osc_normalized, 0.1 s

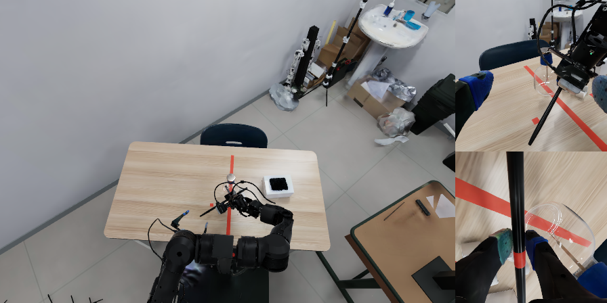R 312 1 73, 38 23 -90, 72 54 44, 11. L 160 143 233, 88 -46 10, -45 -89 -12, 95. Camera -112 8 1318, 50 1 -87, 6 -100 2

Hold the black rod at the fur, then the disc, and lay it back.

[-0.003, 0.000, -0.050, 0.000, 0.000, 0.000, 1.00, 0.000, 0.000, 0.000, 0.000, 0.000, 0.000, -1.00]
